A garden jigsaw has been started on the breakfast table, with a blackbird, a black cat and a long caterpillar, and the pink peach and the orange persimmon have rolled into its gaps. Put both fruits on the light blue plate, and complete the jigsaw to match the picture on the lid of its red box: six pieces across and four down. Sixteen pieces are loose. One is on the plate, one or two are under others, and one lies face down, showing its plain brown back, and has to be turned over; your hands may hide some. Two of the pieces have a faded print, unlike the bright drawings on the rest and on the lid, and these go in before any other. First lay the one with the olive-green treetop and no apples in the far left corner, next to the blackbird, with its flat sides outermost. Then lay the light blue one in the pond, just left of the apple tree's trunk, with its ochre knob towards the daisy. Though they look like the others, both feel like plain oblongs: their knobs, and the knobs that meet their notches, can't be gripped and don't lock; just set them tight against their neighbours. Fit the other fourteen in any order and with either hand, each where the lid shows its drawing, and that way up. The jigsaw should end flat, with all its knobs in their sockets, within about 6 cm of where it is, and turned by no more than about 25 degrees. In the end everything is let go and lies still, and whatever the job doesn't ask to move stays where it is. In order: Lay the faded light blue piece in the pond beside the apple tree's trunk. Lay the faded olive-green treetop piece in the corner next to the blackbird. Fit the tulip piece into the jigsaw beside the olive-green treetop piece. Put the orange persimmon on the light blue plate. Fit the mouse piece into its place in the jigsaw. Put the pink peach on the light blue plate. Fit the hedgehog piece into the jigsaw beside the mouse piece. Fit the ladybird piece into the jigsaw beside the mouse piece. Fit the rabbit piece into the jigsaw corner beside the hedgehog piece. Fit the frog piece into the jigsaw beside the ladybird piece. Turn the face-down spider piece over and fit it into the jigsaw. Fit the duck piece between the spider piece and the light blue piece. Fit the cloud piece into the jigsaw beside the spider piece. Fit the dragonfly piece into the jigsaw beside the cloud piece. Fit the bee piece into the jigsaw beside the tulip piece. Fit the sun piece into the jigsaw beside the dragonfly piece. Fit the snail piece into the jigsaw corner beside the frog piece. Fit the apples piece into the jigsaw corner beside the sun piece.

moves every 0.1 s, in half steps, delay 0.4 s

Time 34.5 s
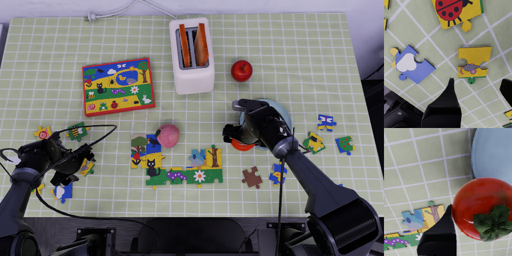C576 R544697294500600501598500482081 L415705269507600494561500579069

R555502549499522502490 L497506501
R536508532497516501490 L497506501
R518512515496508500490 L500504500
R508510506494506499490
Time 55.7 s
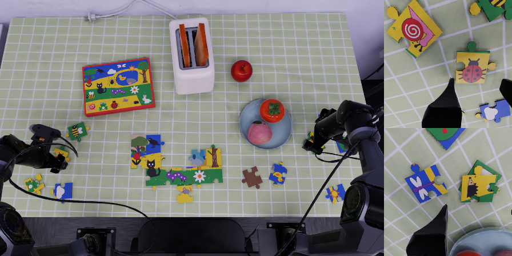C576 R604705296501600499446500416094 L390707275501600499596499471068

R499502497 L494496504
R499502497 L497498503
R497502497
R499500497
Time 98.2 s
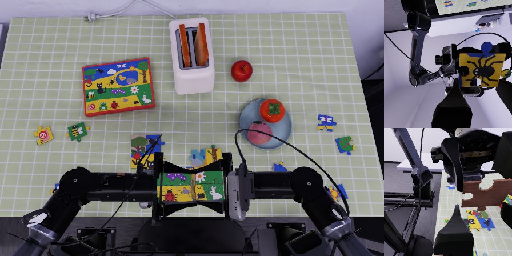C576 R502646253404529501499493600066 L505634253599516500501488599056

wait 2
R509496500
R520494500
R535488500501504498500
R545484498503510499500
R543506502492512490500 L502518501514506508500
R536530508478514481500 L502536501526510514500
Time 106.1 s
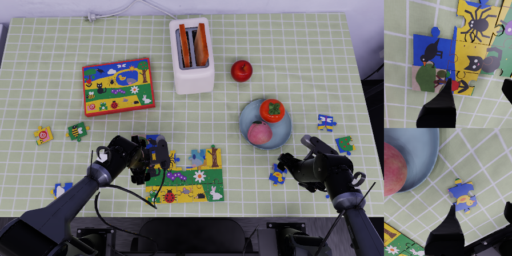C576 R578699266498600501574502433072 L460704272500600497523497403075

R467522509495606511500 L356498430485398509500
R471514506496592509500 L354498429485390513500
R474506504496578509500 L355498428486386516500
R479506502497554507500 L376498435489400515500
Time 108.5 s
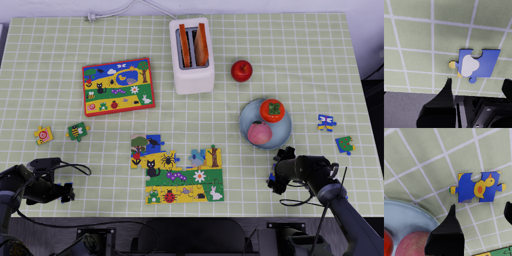C576 R570707268491600504462500407072 L398707246502598481600500509075

R500522504 L498522499
R500516504 L498516499
R501512503 L497512501
R501508503 L497506501
R502504501 L500504500
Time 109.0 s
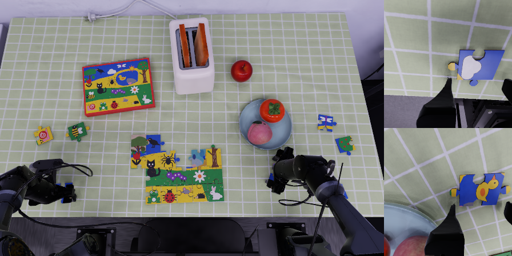C576 R569710268491600503463500407072 L398710246502598480600499509075

L501504498
L501504498
L501504498
L501504498
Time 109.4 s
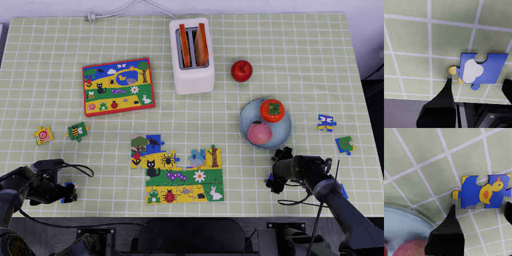C576 R569712268492600504463500407072 L398711246502598481600500509075

L501504498
L501504498
R500502500500500500477 L501504498498502499473
R500502500500500500477 L501502498498502499473
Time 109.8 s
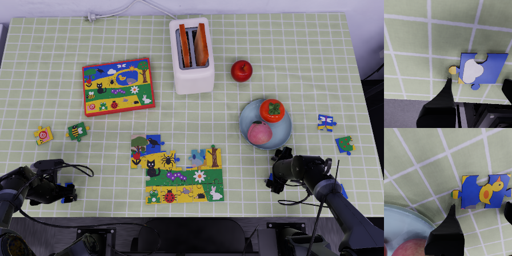C576 R569712268492600504464500407072 L398711246502598481600500509075

R501502503500500500487 L501500498497502501485
R501502503502500501494 L501500498498502499494
R501502503502500501494 L501500498498500499494
R501502503500500500494 L500500500500502500494
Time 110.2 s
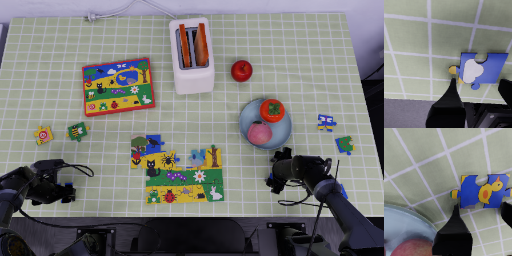C576 R569712268491600503464500407059 L398711246502598480600500509060

R501502503501500498504 L499500502500502500504
R503502503
R501502503
R503502503
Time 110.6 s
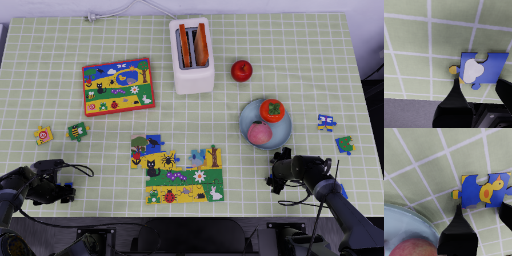C576 R569712268491600503465500406056 L398711246502598480600500509055

R503502503
R503502503
R498484504503494499500
R496468505503488499500
R477454507504458495500
R459444512508430493500
R451456511506416492500
R454472510506416492500
R455482508504420491500
R457488507504420491500
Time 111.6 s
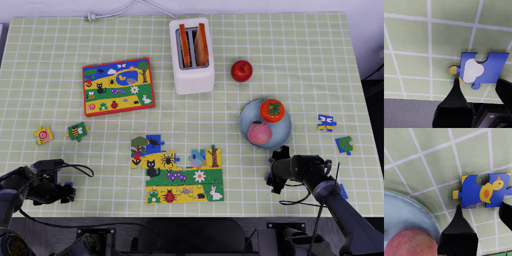C576 R567709269492600504477502403056 L398711246502598480600500509055

R440490510505396489500
R425490514504372486500
R414490516505358485500
R411490517505354485500
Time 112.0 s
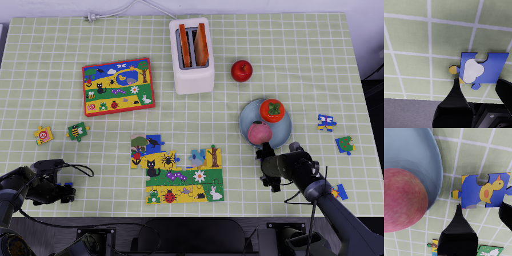C576 R558705271493600505523506403056 L398711246502598480600500509055

R411490517502354486500
R411490517500356485500
R411488517498358486500
R412488515498360486500
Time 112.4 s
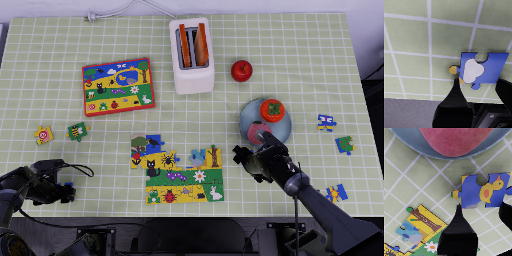C576 R544706273497600504580505440056 L398711246502598480600500509055

R412488515495362487500
R412488515495362487500
R411488517492364488500
R411486517492366488500
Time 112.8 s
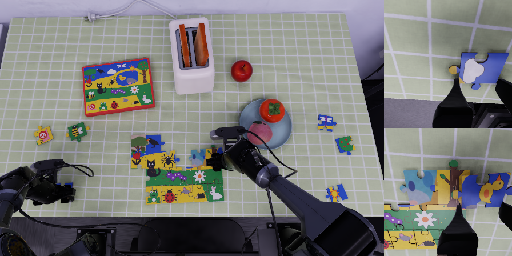C576 R528706274500600503599499517056 L398711246502598480600500509055

R425486514492386490500
R438484511493402490500
R459496508494432493500
R475506506496454494500
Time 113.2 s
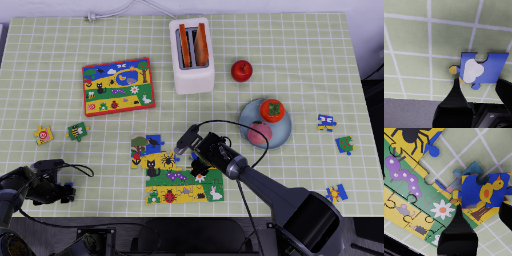C576 R512707276505600501558497581056 L398711246502598480600500509055

R489510506497474497500
R494504504499486497500
R496494505501494498500
R495486506
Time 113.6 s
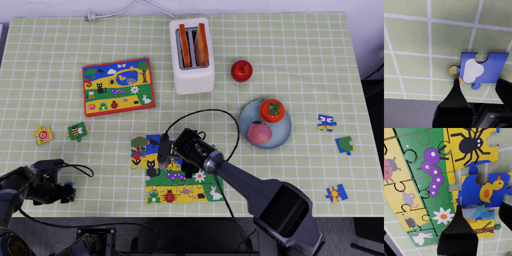C576 R502708277508600499510500599056 L398711246502598480600500509055

R495484506
R498484505
R498484505
R498484505
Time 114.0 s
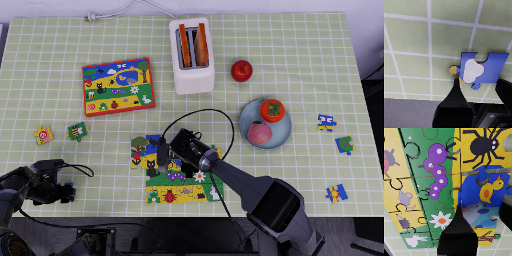C576 R502711277510599498502502600056 L398711246502598480600500509055

R498486504
R502490501
R502492501
R500494500
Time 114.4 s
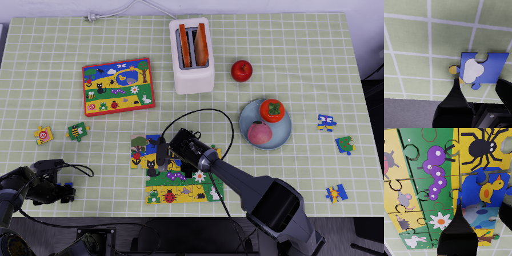C576 R501711277510600499502501600056 L398711246502598480600500509055

R500494500
R497494501
R498496499
hold
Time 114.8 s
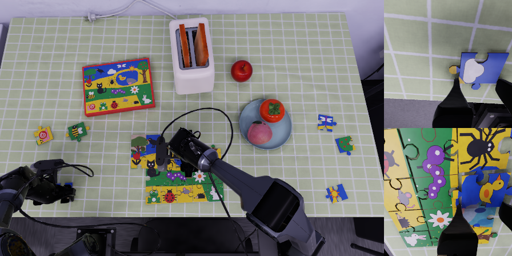C576 R502710277510599499502501600056 L398711246502598480600500509055

hold
hold
hold
R500502500
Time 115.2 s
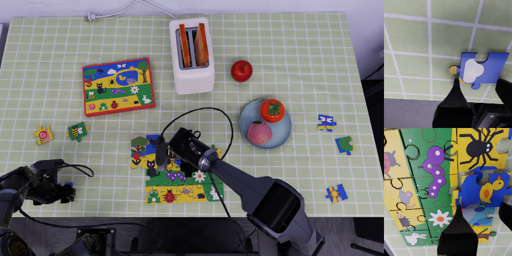C576 R501710277510600499501501600056 L398711246502598480600500509055

R501504498500498500500
R501506498
R501508498
R503508499500496500500
R503508499
R501508498
R501506498
R500506500
R500506500
R499506502
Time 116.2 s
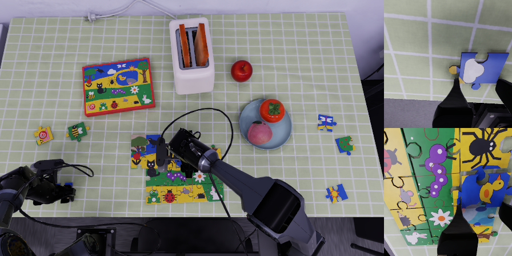C576 R502710277511599499501501600056 L398711246502598480600500509055

R499504502
hold
hold
hold
R500504500
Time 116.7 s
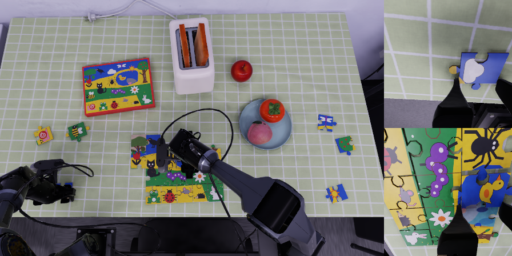C576 R502710277510599499500501600056 L398711246502598480600500509055

hold
hold
hold
R500504500
R500504500
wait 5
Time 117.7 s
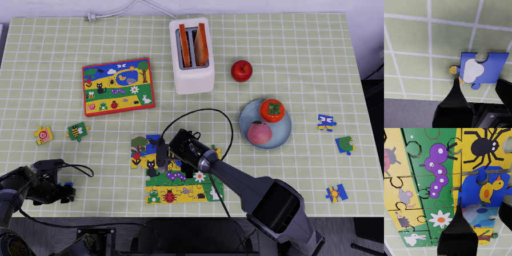C576 R502711277510599499499501600056 L398711246502598480600500509055

hold
R499498502
R498498504
hold
R497498503
R497496503
R497496503
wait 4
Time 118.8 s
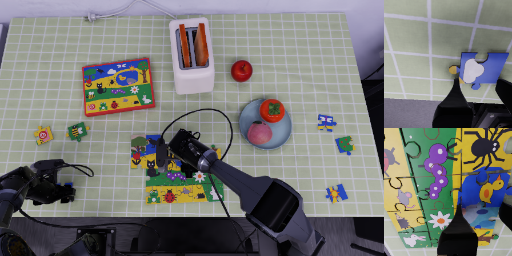C576 R502711277510599499499501600056 L398711246502598480600500509055

hold
R501500498
hold
R503500499
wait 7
R503498499
hold
hold
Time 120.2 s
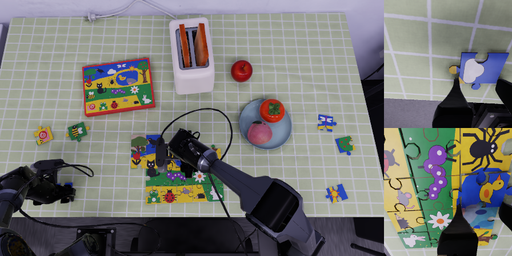C576 R501711277510599499499501600056 L398711246502598480600500509055

hold
hold
hold
hold
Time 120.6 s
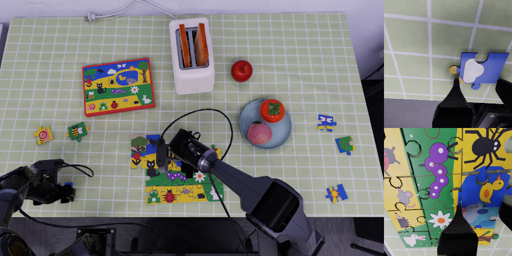C576 R502711277511599499499501600056 L398711246502598480600500509056

hold
R501500498500500500514
R501500498500500500509
hold
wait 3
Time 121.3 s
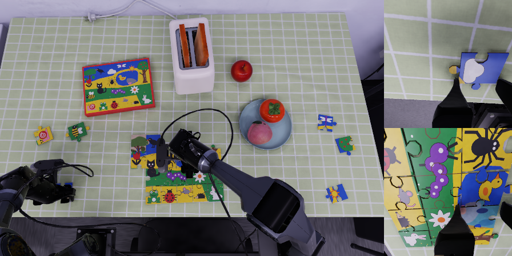C576 R502711277510599499499501600063 L398711246502598480600500509056

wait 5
R505482498 L505484502
R511466496500502500500 L511466505500498500500
R542464486501510503500 L533452519503492499500
R571472475500516500500 L556442532504486500500
R612488467500530500500 L590458549507476499500
R633496468503540503500 L615474561511470496500
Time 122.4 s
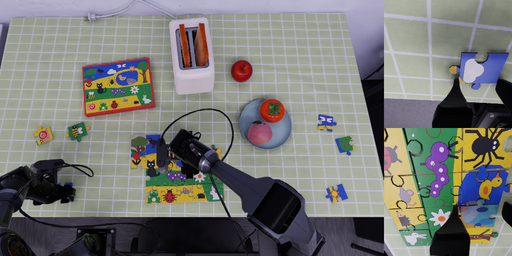C576 R502710277510600500499501600065 L398711246502598480600500509056

R648500475506552507500 L630486568511464496500
R652500479506558507500 L633488569511460494500
R652500490506568505500 L632490571511452496500
R653500497506576505500 L632492571509444495500
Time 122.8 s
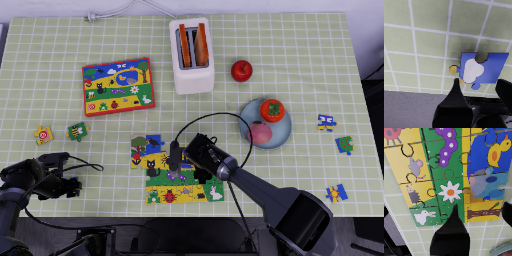C576 R515705272510599499508501600065 L407705251502598481599500513056

R652500509508586506500 L633494574506436496500
R652502518508590506500 L633494576507430494500
R651502531506594507500 L633494576504424495500
R649502539506596507500 L633492574502418495500
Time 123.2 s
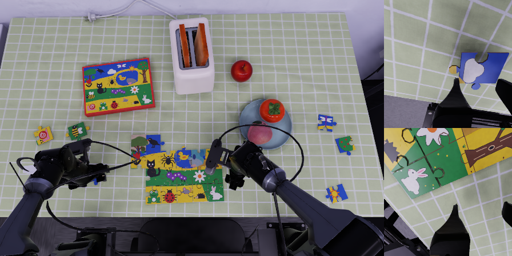C576 R541704268508600499539498592065 L428704261507599485595498531056

R646500551506592507500 L634492572501412494500
R643502563504588506500 L634492572499408493500
R640502579504578506500 L634490572498404490500
R637502586504572506500 L634490572496402489500
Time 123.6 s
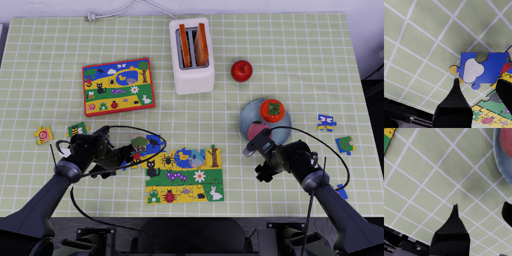C576 R567704272506600500579496561065 L449704273511599490578498562056

R630502592501562507500 L618490560495412491500
R624504594499556508500 L600490550495424491500
R603506582497544507500 L570500534495444491500
R584506571497536507500 L548512524497460492500
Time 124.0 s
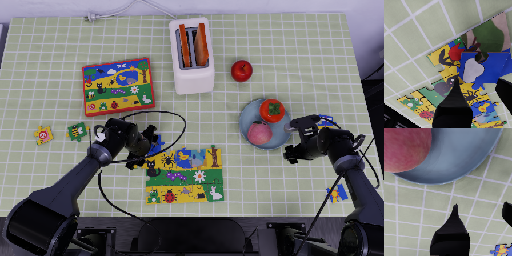C576 R591704283504600502598496518065 L469705284515599495540498592056

R555510549497524507500 L529512513498476495500
R533514533497516507500 L520508509500486496500
R517518516496510505500 L515498507502492496500
R507520508496508505500 L511492505502494495500
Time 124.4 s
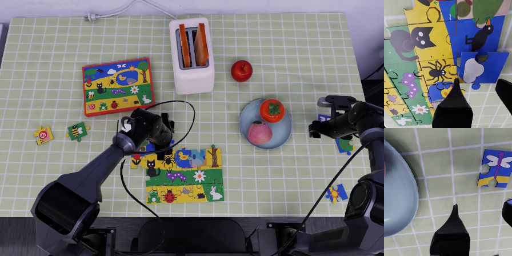C576 R611704299503600503600498490065 L484706292518598500503500600056

R504514502497506503500 L511488505502496495500
R502508501498506504500 L509486504502496496500
R502504501 L508488501
R502504501 L508488501
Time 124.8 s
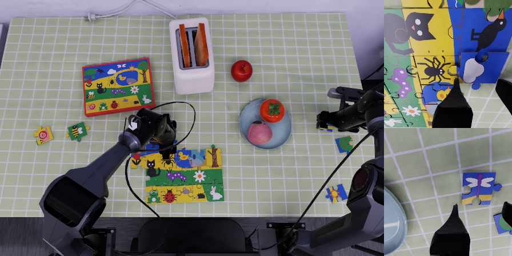C576 R617706305501600502599499483065 L486710293518598500496501600056

R502504501 L507488503
R502504501 L505490502
L504490502
L502492501
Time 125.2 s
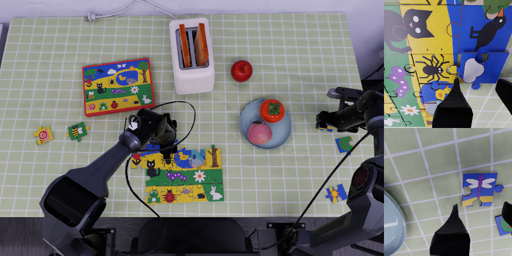C576 R617707305501600501598499482065 L486710293519598500495501600056

L502494501
hold
hold
hold
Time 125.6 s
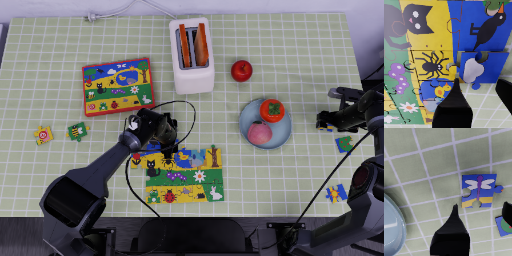C576 R617707305500600501598500481065 L487709293520598501494500600056

hold
R500510500500496500500 L501504498
R498520499 L502508495
R499524502501494498500 L502508495
R498528499 L501510494
R497524501 L497512492
R497520501 L497512492
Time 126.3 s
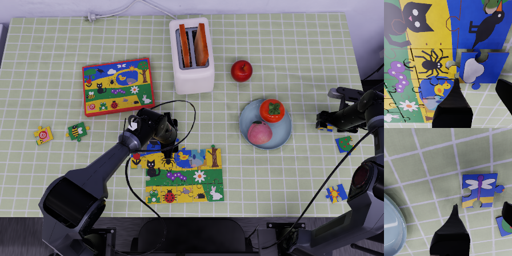C576 R617708305499600501598501480065 L487708293520598501494500600056

R497512501 L495512491
R497508501 L495512491
R497506501 L495512491
R497506501 L495512491
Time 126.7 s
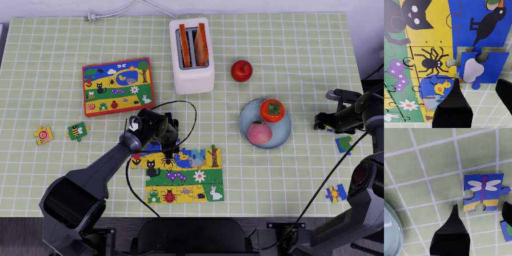C576 R617711305499600500598501480065 L488708293520598502495499600056

R497506501 L496508494
R497504501 L497506497
L499504497
L499504497
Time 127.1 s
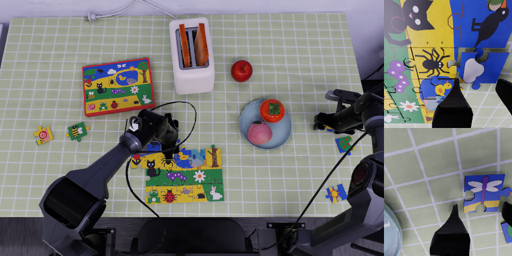C576 R617711305499600500598501481065 L488709293520598502494500600056

hold
hold
hold
R500502500500500500477 L500502500
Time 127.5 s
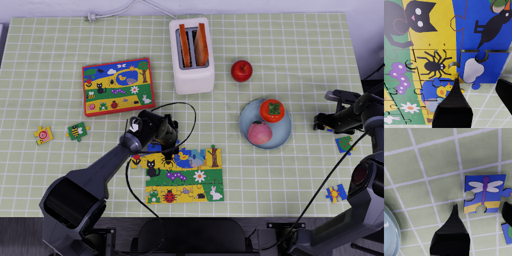C576 R617712305500600500598501481065 L487710292520598501494500600056

R500502500498500499477 L501502503
R499502497497500501487
R497500497497500501493
R499500497497500501494
R499500497497500501494 L501498503
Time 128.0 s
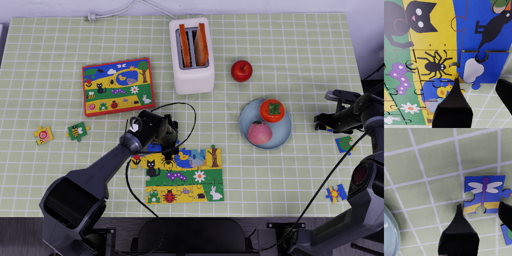C576 R617712305500600501598500482052 L487710292520598501494500600056

L501498503
L501498503
L501498503
L501498503
L501498503
L501498503
hold
